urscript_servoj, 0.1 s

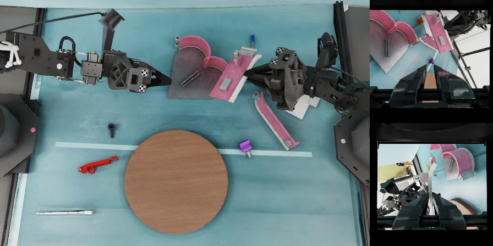R joints -11 -19 61 42 -20 62, 117 -128 162, 39 80 -45, -28 -36 -89, 6. L joints 22 -8 52 38 -28 -85, 99 57 163, 6 -93 -36, -52 -34 78, 13. Camera -184 37 815, 27 -3 -96, 2 -100 4
servoj([-0.1869, -0.3235, 1.0725, 0.7257, -0.3434, 1.0858]) # right
rq_move(232) # right
servoj([0.3839, -0.1314, 0.9004, 0.6684, -0.4909, -1.4920]) # left
rq_move(204) # left

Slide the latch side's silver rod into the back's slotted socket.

servoj([-0.0304, -0.2221, 1.0307, 0.8144, -0.5370, 1.0523]) # right
rq_move(255) # right
servoj([0.4260, -0.0881, 0.9225, 0.7072, -0.6250, -1.5455]) # left
rq_move(207) # left
